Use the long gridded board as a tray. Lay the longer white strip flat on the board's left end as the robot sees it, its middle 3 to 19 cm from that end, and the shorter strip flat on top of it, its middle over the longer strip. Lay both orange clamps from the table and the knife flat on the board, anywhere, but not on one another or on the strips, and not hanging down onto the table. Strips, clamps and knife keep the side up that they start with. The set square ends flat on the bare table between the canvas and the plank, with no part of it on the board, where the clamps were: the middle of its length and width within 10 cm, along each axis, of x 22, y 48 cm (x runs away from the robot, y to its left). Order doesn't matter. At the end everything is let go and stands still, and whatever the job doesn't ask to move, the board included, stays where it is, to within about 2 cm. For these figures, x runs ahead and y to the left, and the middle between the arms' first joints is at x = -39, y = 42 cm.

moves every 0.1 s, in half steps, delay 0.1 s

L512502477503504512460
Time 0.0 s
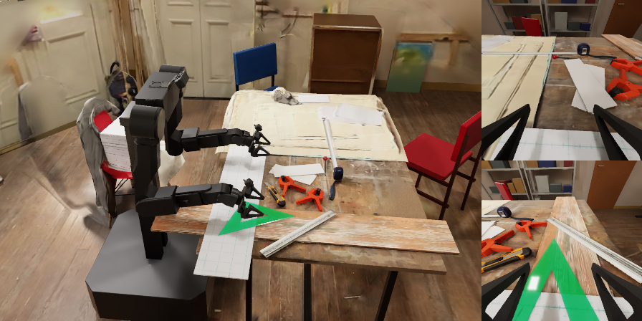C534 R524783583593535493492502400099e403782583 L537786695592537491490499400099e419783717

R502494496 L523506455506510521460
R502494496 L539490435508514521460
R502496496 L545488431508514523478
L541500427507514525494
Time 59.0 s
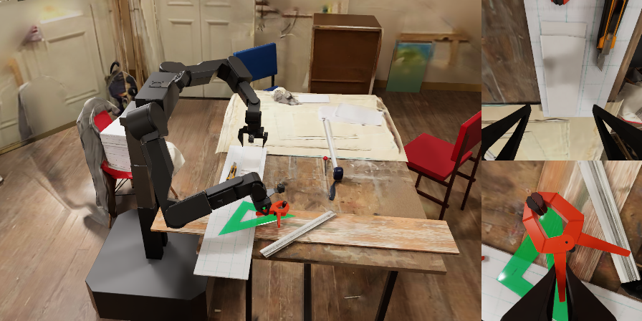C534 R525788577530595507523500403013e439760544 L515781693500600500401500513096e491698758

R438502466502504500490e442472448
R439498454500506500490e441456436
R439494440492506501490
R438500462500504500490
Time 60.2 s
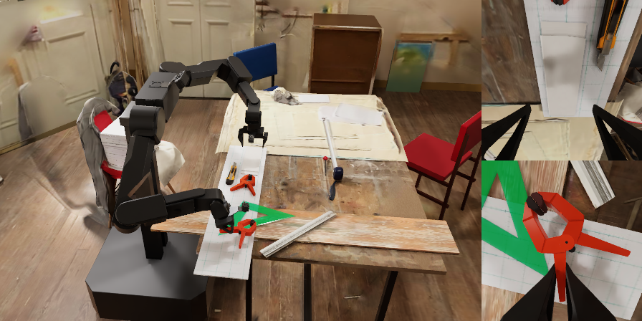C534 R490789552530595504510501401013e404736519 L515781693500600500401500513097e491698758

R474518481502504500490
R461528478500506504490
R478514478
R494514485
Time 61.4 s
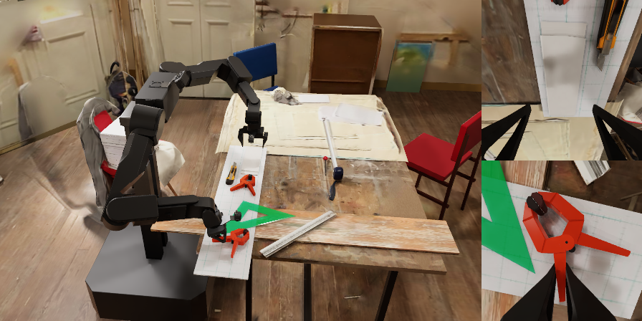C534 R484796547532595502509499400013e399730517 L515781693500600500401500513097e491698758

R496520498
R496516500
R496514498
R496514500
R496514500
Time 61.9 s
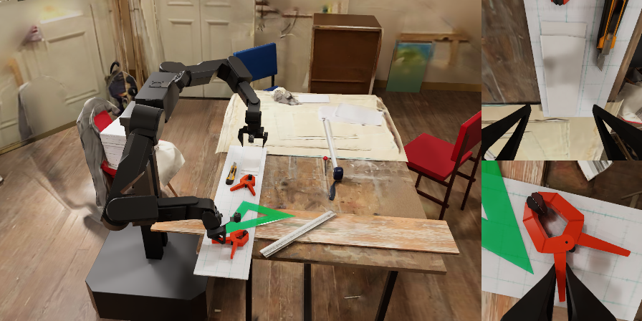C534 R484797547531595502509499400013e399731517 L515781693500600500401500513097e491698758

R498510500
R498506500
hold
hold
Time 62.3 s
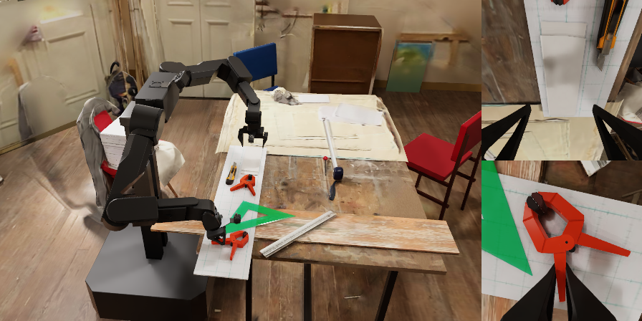C534 R483798547531595502508500400013e399732518 L515781693500600500401500513097e491698758

hold
R500500500500500500519
R500500500500500500519
R492476501500500500516
R486450503
R492444519500488502540
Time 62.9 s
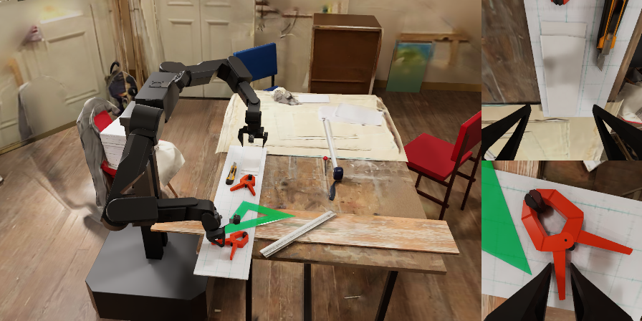C534 R481798547528596503506501400030e399731518 L515781693500600500401500513097e491698758

R509442527494476501540
R523464542494468503527
R534472555494462501508
R536482557494462503500
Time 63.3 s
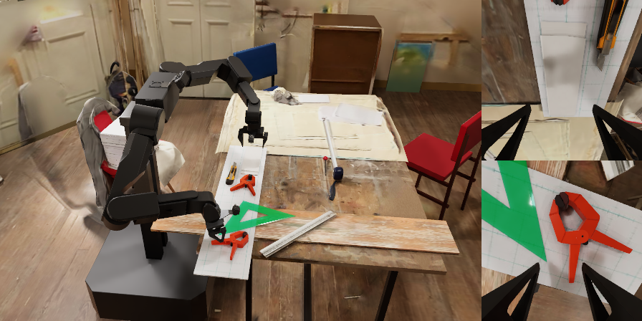C534 R481792552524597504522499403068e401729516 L515781693500600500401500513097e491698758

R535488561494462505500
R537494564496464504500
R539494560496464504500
R538496554495466507500e579506508
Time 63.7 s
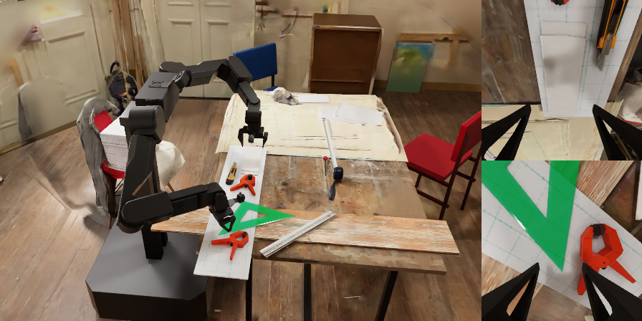C534 R486791565517598506549497413069e413734518 L515781693500600500401500513097e491698758

R538494554495466507500e587498507
R534492551493464507500
R534496557495466507500
R535498561495466507500e587500521
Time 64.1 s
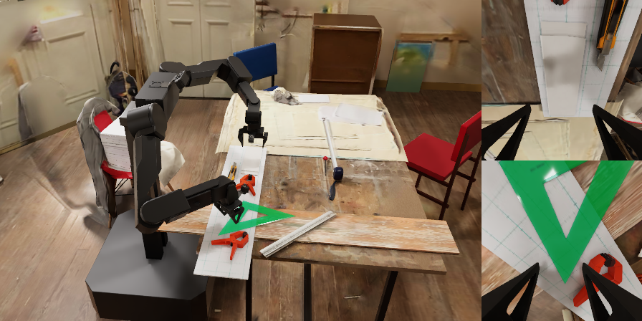C534 R491791575509599504570497428069e427736521 L515781693500600500401500513097e491698758

R538496554495468507500e588486519
R527492527496478504500
R523496526498484502500
R514498523496480504500e551476509
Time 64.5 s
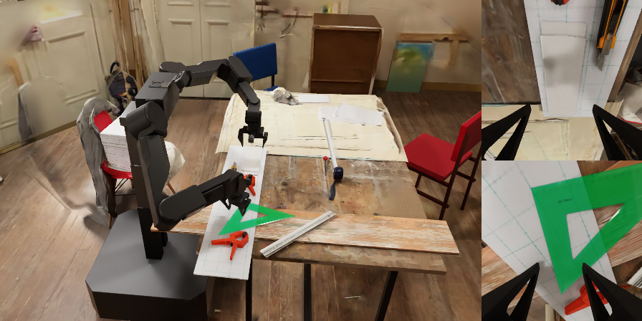C534 R495792585504600503582498443069e441736525 L515781693500600500401500513097e491698758

R523494530498480502500e561468510
R524490516496486500500
R513500513498492502500
R509506513500494502500e533476505
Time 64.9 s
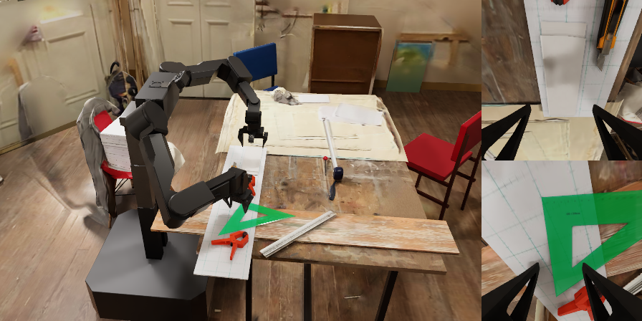C534 R497793589501600501589500454069e449733527 L515781693500600500401500513097e491698758

R511504511500496500500e536466502
R516498500496494500500
R510502501
R511504505498496500500
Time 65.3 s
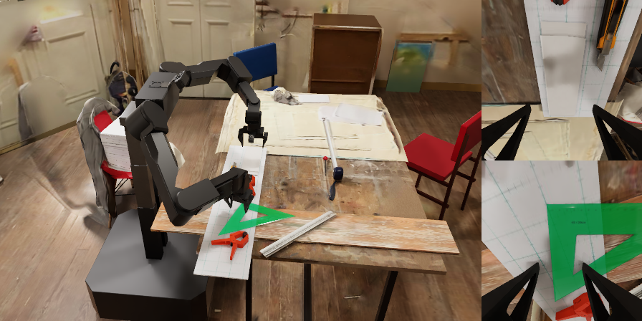C534 R498795591500600500590500457069e454730528 L515781693500600500401500513097e491698758

R511498507e524474503
R510494503e522472500
R511486493
R505490493
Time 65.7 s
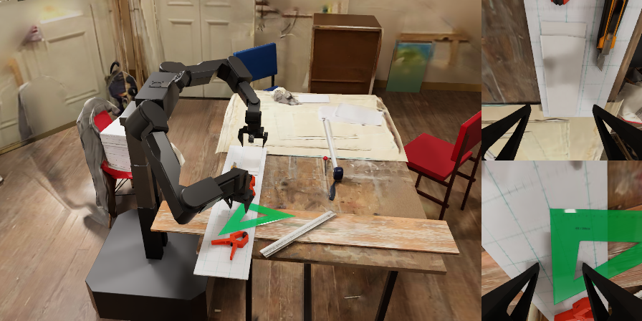C534 R498796593499600499592501460069e457728529 L515781693500600500401500513097e491698758

R507490493
R508490495
R508490497
R506492497
R502496498
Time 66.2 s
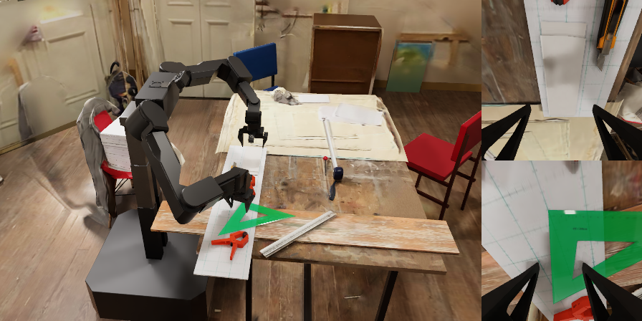C534 R499795593499600500592501460069e457728529 L515781693500600500401500513097e491698758

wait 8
R502516498500502500500
R506532495500504500500
R504542496
R498544498e515500510
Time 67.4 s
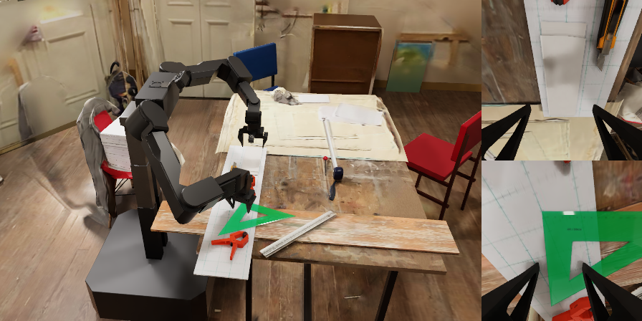C534 R502797591502600500590498457069e458727529 L515781693500600500401500513097e491698758

R488536503500500504460e513498509
R490520501496496504460
R496512500498500502470
R494510505498500502484
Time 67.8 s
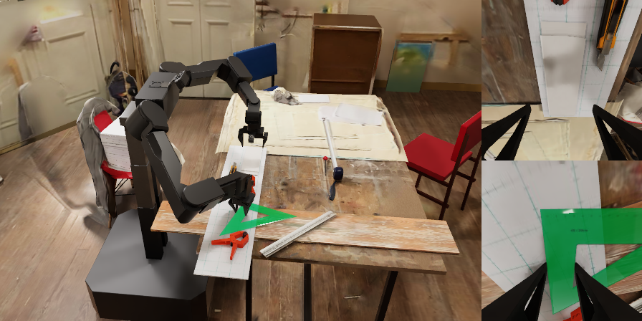C534 R501800592501600501590500457044e458727529 L515781693500600500401500513097e491698758

R494510505498500502484
R494510503498498502484
R492484505
R494460505
R505440514
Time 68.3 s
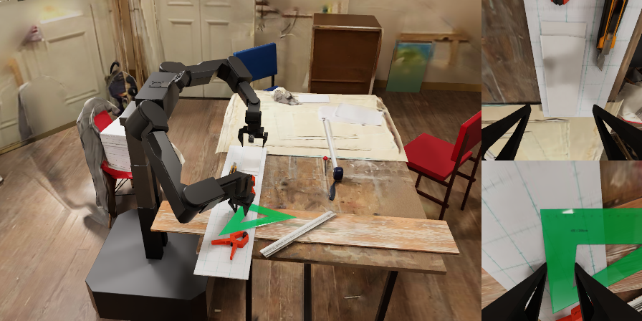C534 R500798591499600499590501457044e459726529 L515781693500600500401500513097e491698758

R516432518e526450497
R516454514e522460500
R507480505
R488506503
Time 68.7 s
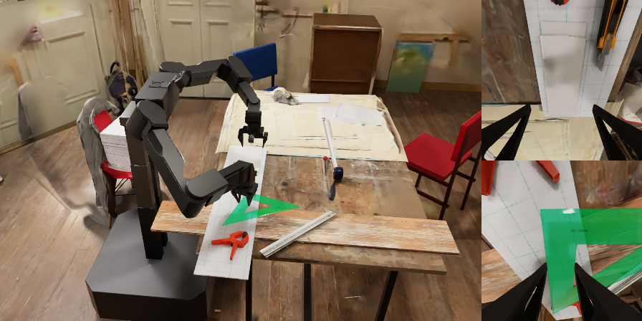C534 R504787593501600500590499457044e462719528 L515781693500600500401500513097e491698758

R486510503
R488510503
R486510503
R488508503
R494504503
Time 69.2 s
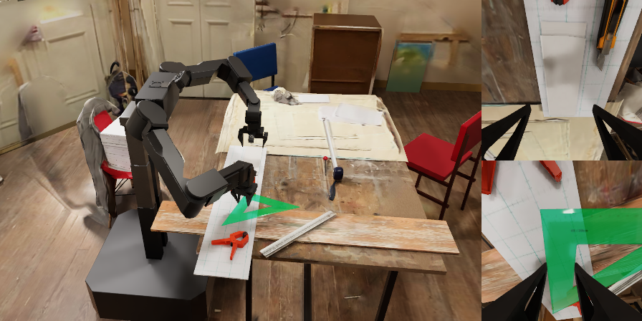C534 R503788593500600500590500457044e462719528 L515781693500600500401500513097e491698758

hold
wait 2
R520502516500486500490
R542504532500470500490
R565504541500464500490
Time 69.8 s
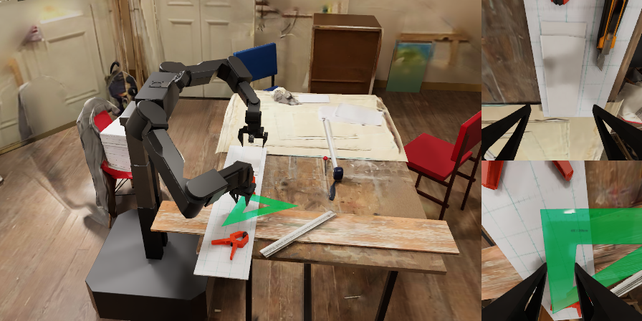C534 R502790595497600500595502468044e466719531 L515781693500600500401500513097e491698758

R582494550500464496490e585464561
R583494544500466496490e583456566
R578496536496462496490
R577500540498464498490
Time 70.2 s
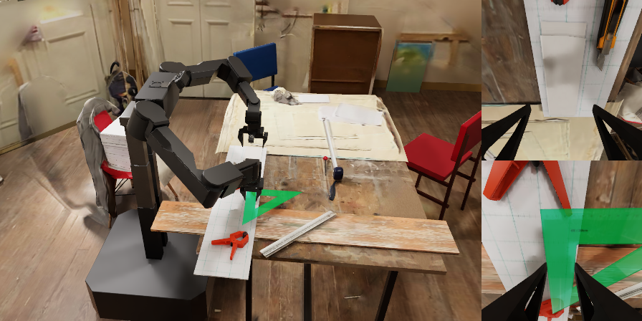C534 R512790603498600501600502494044e477715540 L515781693500600500401500513097e491698758

R575500542498466498490
R579496544498466496490
R579492544498466496490
R579492544498466496490
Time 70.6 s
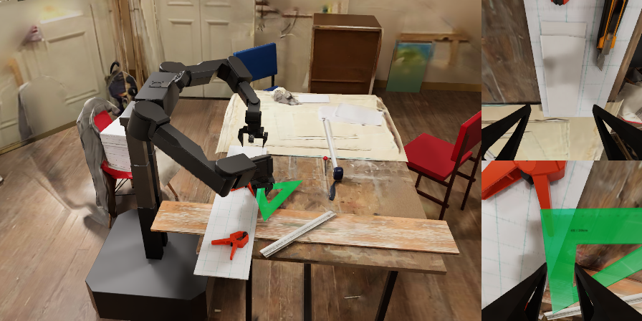C534 R523792611497600501597502523044e487713553 L515781693500600500401500513097e491698758

R579492544500466496490
R577490548502468496490
R578486552502468496490
R576482556502468498490
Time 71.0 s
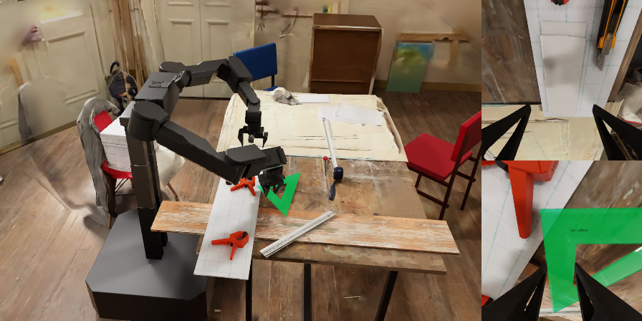C534 R534794617498600498587502550044e495712570 L515781693500600500401500513097e491698758

R573480561504466500490e541434620
R568484553500464496490e533426625
R566492531491462493490
R551510525494472497490
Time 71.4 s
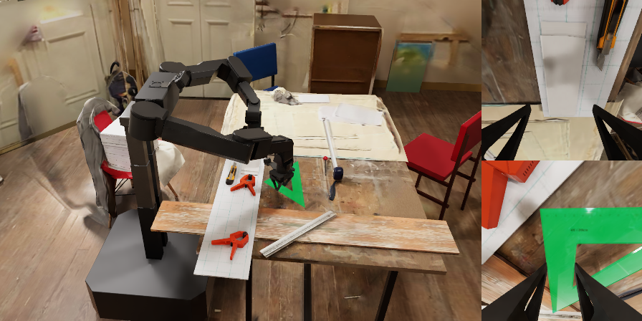C534 R547794629497600503568500574044e502704592 L515781693500600500401500513097e491698758

R542520516493482495490
R535514512495490494490
R521516506
R511522505
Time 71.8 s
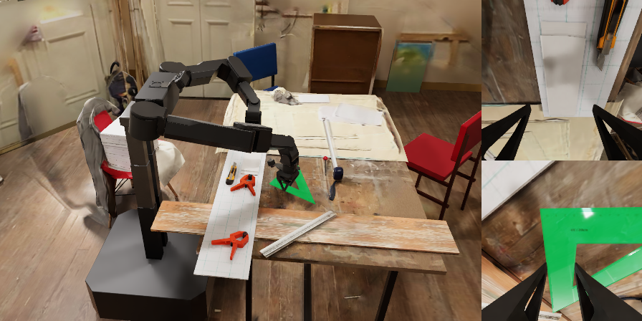C534 R553797631499600500561501579044e502703604 L515781693500600500401500513097e491698758

R503522510
R505516510e495524513
R507510511e495522511
R502512522506504501490
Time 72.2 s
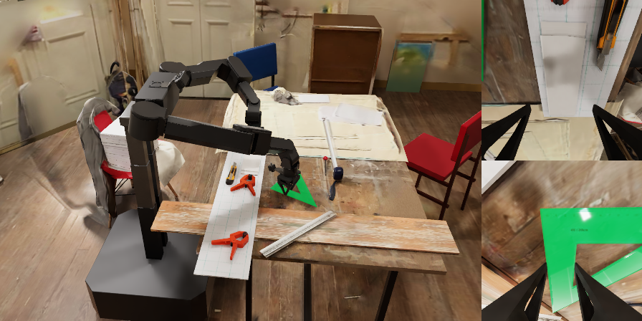C534 R554801629500600497560502580044e501707607 L515781693500600500401500513097e491698758

R504512518
R505510514
R501506512
R501502510
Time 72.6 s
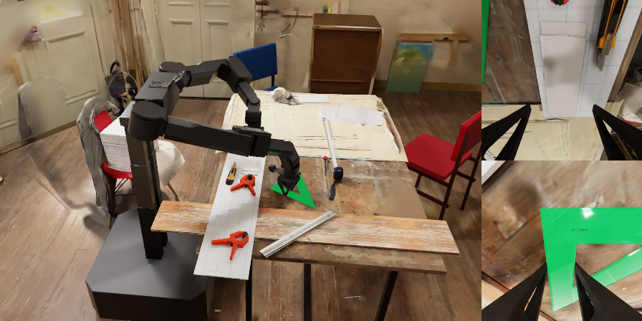C534 R554803631499600500561500579044e501709608 L515781693500600500401500513097e491698758

R501500512
R501502510
R501502510
R499500510
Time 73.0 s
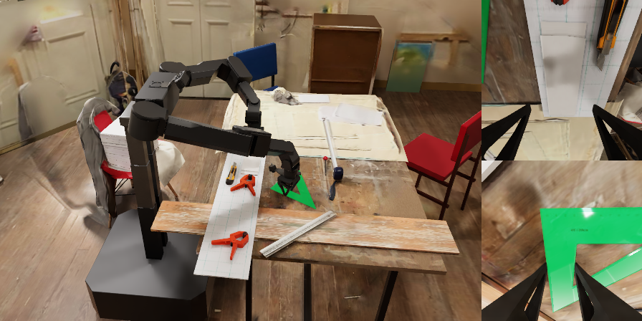C534 R554803631499600500561500579044e501710609 L515781693500600500401500513097e491698758

R499500510
R499500508
R498500504
hold
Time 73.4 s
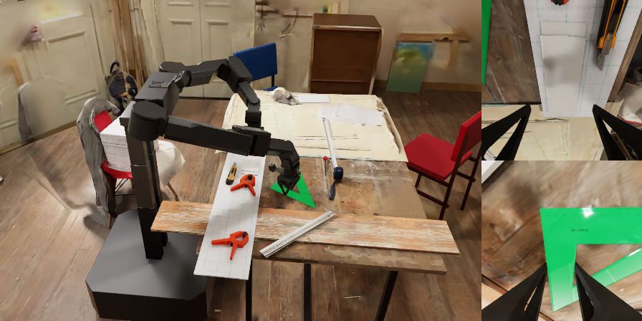C534 R554803632499600500561501579044e501710610 L515781693500600500401500513097e491698758

hold
hold
R500500498500500500516
R502498498500502500516
R502472498500502500514
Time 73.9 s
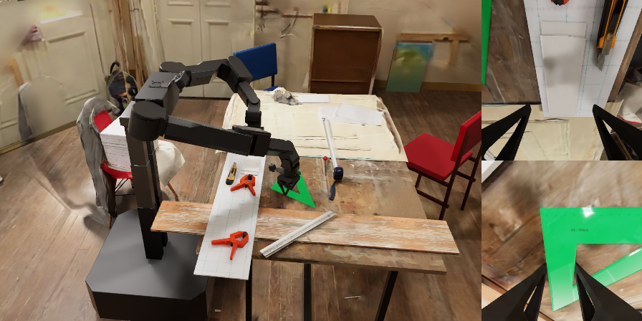C534 R554803632499600500561501579050e501709609 L515781693500600500401500513097e491698758

R502446500
R496426500
R506410485
R493420469
